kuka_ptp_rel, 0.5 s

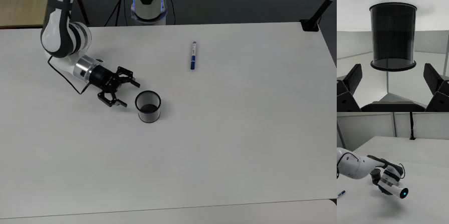R joints -23 28 0 -113 86 100 40, 648 1 91, 43 89 -17, -90 44 0, 88. Camera 1064 118 858, -42 1 -91, -3 100 2

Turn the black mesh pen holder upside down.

PTP_REL {A1 2.78, A2 3.25, A3 3.52, A4 2.51, A5 3.46, A6 5.11, A7 -0.64}
GRIP(89.0)
